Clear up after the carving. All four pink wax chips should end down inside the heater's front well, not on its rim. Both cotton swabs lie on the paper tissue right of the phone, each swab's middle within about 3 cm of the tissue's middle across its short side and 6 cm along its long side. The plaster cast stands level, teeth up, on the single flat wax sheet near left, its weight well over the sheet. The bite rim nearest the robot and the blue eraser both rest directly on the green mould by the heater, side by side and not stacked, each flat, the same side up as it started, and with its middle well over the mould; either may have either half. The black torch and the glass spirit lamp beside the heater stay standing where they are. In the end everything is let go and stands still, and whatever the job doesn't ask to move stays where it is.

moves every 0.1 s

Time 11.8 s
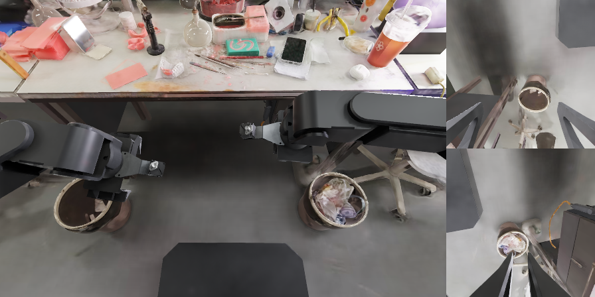C559 R533603309499597525509475596017e612545289 L446604295500597525487524404085e377554249

R500475500e497470487 L501472502e510466489
R500471500e497466487 L501469502e510462489
R500475500e497469487 L501472503e510465489
R500478500e497472487 L501475503e510468488
R500473500e497468487 L501471502e510464488
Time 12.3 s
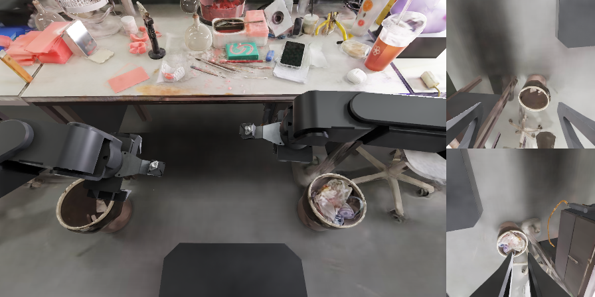C560 R532605310499597525509475596017e610547289 L445606296500597525486524404085e375555251

R500476499e497470488 L501474502e510467489
R500472500e497467488 L501469503e510463489
R500475500e497470487 L501472503e510466489
R500472500e497466487 L501468503e510462489
R500475500e497469487 L501472503e510465488
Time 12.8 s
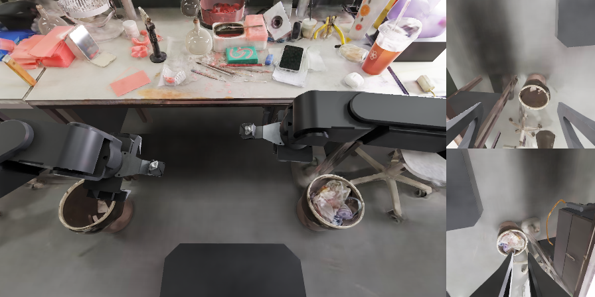C560 R533603310499597525509475596017e612545290 L446604296500597525487524404085e377553251

R500478500e497472487 L501475503e510468488
R500473500e497468487 L501471502e510464488
R500476499e497470488 L501474501e510467489
R500472500e497466487 L501470502e510463489
R500475500e497470487 L501472502e510466489
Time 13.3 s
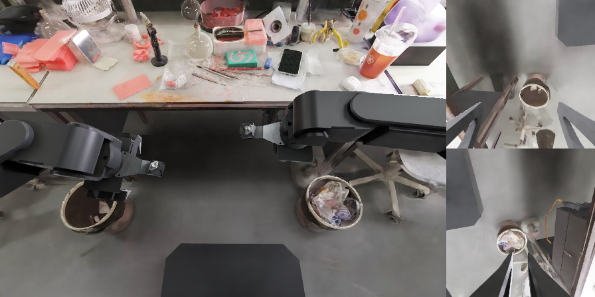C560 R532604310499597525509475596017e611546290 L445605297500597525487525404085e376555251

R500471500e497466487 L501469502e510462488
R500475500e497469487 L501472502e510465489
R500478500e497472487 L501475502e510468488
R500473500e497468487 L501471502e510464488
R500476500e497470488 L501474502e510467489
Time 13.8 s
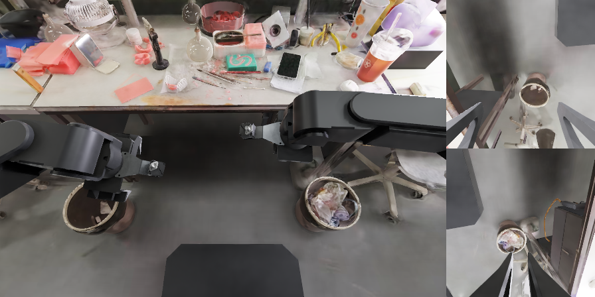C559 R531602309499597525510475596017e610544289 L445603296500597525486524404085e375553251

R500473500e497467487 L501470503e510464489
R500476500e497471487 L501473503e510467489
R500479500e497474487 L501476503e510470489
R500483499e497476488 L501479502e510473489
R501485499e497479488 L502481502e510475489
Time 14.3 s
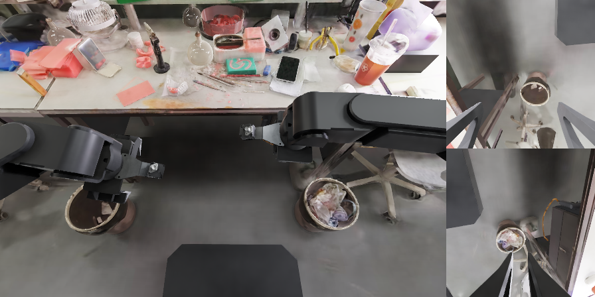C560 R534603310499597526508475596017e613545290 L447604295499597525487525404085e378553249

R500486498e497481488 L503482503e510477491
R500486499e497481489 L504482505e511479493
R499485500e496480491 L505482504e510481494
R498483500e496480493 L509484501e510483495
R498483500e497480494 L507484500e509482496
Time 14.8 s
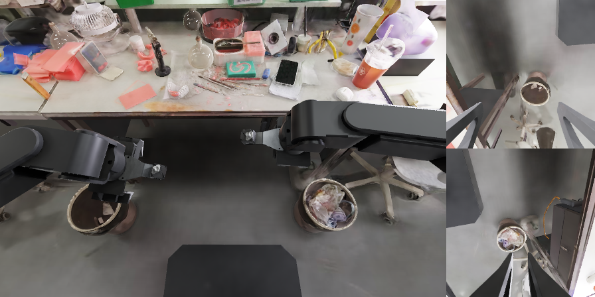C559 R533608317500597525510475596017e611549294 L445608303500597525487525404085e377556256

R498483499e497481495 L503483500e506480495
R498483500e497482496 L500483501e505480496
R497483500e497482497 L501483500e504481497
R497483500e497482498 L501484499e503482498
R499483499e498483499 L501483500e502482499
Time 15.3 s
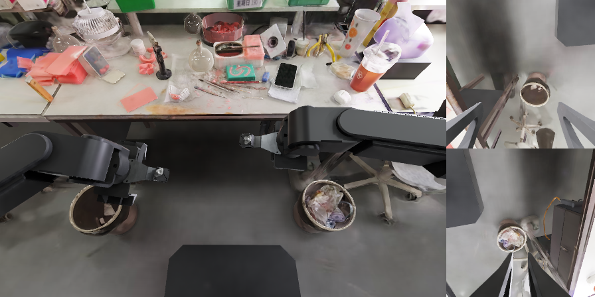C560 R533613308499597525509475596017e611554285 L446613294500597525487525404085e378561246

R500484500e499484499 L500484501e502484500
R500487500e499487499 L500487501e501486500
R500491501 L499492502e501490499
R501497501 L497499498e501493495
R501498500 L497500497e501493495
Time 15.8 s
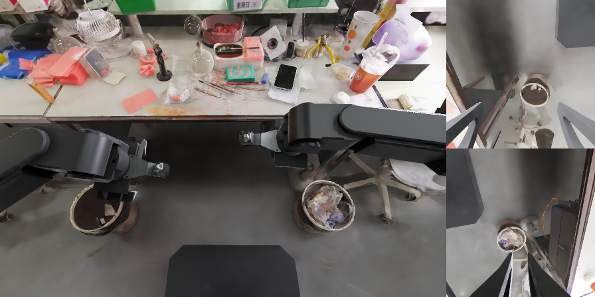C560 R534607311499597525510475596017e613549288 L449607298501597525488525404085e380557250

R501498500 L497500497e501493495
R501498501 L497499497e501493495
L496499499e502494495
L496499499e502494495
L496499500e502493495
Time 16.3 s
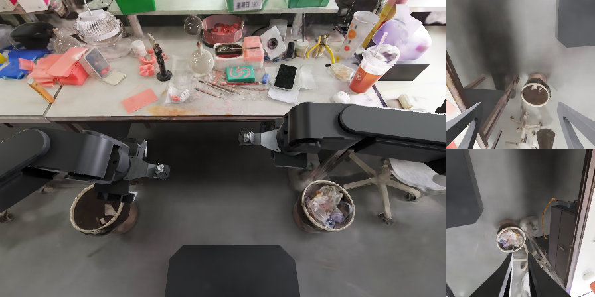C560 R534607311499597525510475596017e613549288 L449607298501597525487525404085e380557250

L496499500e502494495
L496499499e502494495
L496499500e502494495
L497499500e502494496
Le503495496
Le503496496
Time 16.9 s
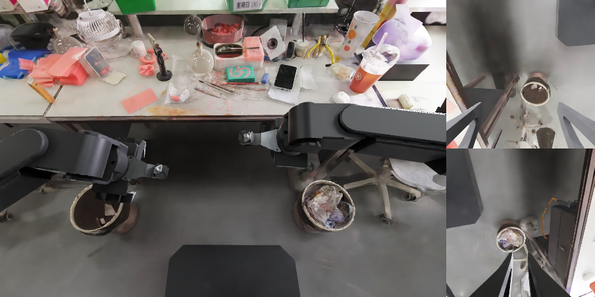C560 R534607311499597526509475596017e613549289 L448607298500597525487525404085e380556250

Le503496496
Le503496496
B505501500
B510501501
B515502501
B518502500
B520502500
B520503500
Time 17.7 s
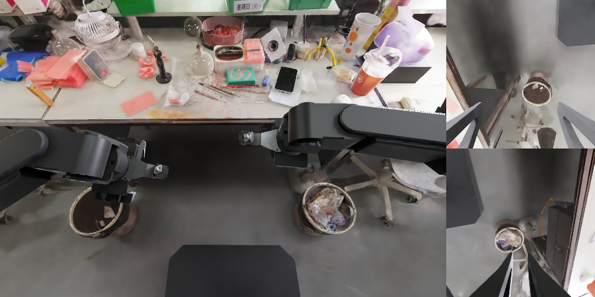C560 R531611310499597525509475596017e609553287 L445612296500597525488525404085e377560248

B520503500
B521503500
B521503500
B521503500
B521503500
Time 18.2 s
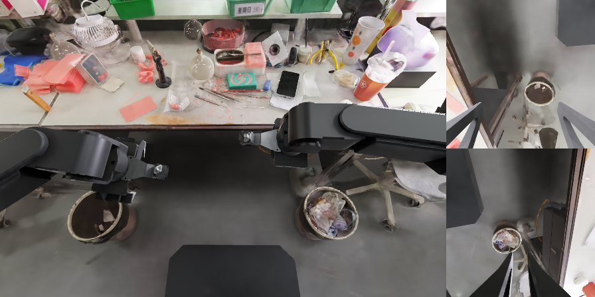C559 R532609311499597525509475596017e611551289 L446610298500597525487525404085e378558251

B520503500
B520503500
B520503500
B520503500
B520503500
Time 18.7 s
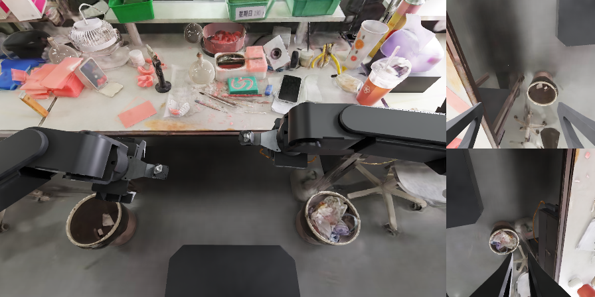C560 R538613310499597525509475596017e617554287 L452613296500597525488525404085e384562248

B520503500
B520503500
B520502500
B521502500
B521502500
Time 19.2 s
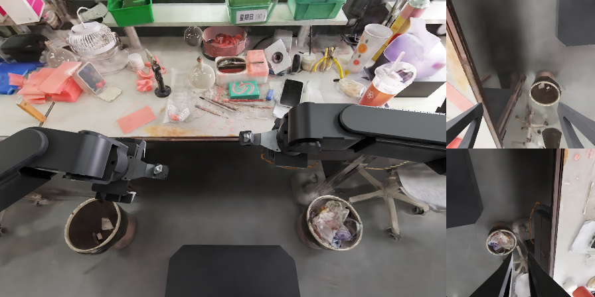C560 R533611311499597525509475596017e612553288 L447611298500597525487525404085e379560250

B521503500
B521503500
B520503500
B520503500
B520503500
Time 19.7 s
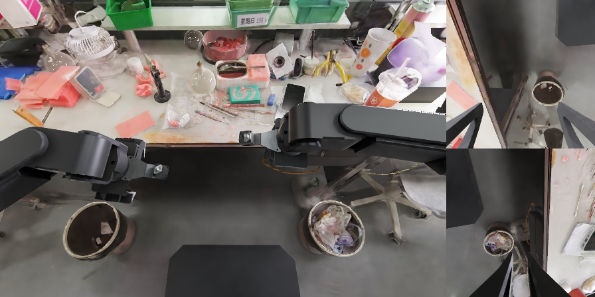C560 R531609308499597525510475596017e609551284 L445609295500597525487525404085e376558247

B520503500
B520503500
B520503500
B521503500
B521503500
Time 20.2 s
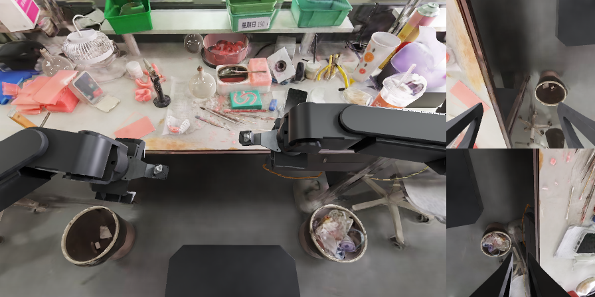C559 R535609311499597525509475596017e614550288 L449609297500597525488525404085e381558249

B521503500
B521503500
B520503500
B520503500
B520503500
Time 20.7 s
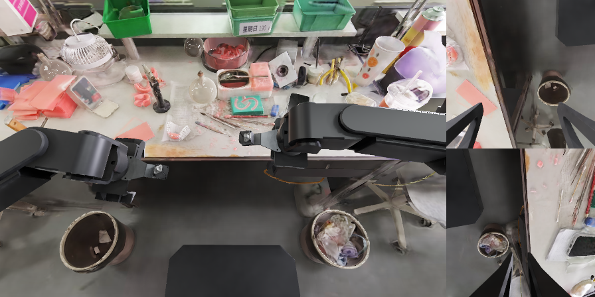C560 R529606311499597525509475596017e608548288 L443606298500597525487525404085e375555250

B520503500
B520503500
B520503500
B520503500
B520503500
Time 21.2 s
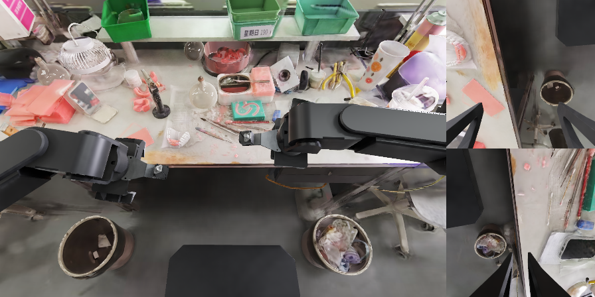C560 R533611311499597525509475596017e611553288 L447611298500597525487525404085e378560250

B521502500
B521502500
B521502500
B521503500
B520503500
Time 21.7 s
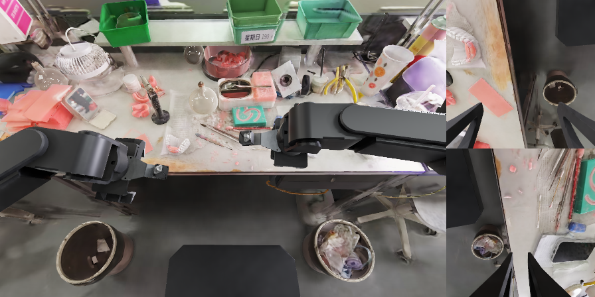C560 R533610311498597525509475596017e612551289 L447610298500597525488525404085e379559249

B520503500
B520503500
B520503500
B520503500
B520503500
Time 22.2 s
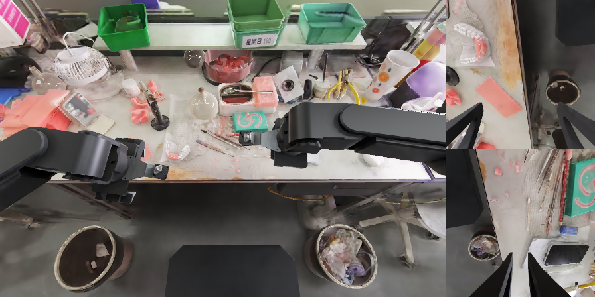C560 R534611309499597525509475596017e612552287 L447611295500597525488525404085e380560247

B520503500
B521503500
B521503500
B521503500
B520503500
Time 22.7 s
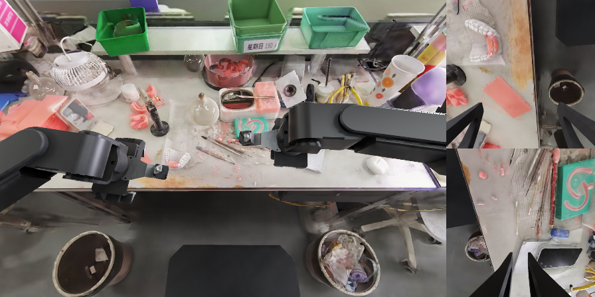C559 R531609313499597525510475596017e609551290 L444609300500597525487525404085e376558252

B520503500
B520503500
B515502500
B511502500
B506501500
